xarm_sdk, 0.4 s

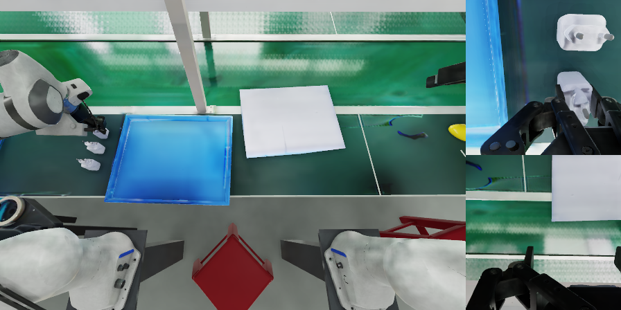R 347 -431 399, 47 1 -88, -2 100 0, 88. L 433 511 37, 0 0 -100, 3 100 0, 30. Camera 71 3 713, 36 -1 -93, 0 -100 0
right.set_servo_cartesian([346.5, -431.0, 399.4, -179.9, 28.1, -178.7])
right.set_gripper_position(850)
left.set_servo_cartesian([432.9, 510.6, 36.6, -179.8, 0.1, 178.4])
left.set_gripper_position(293)

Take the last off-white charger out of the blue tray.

left.set_gripper_position(579)
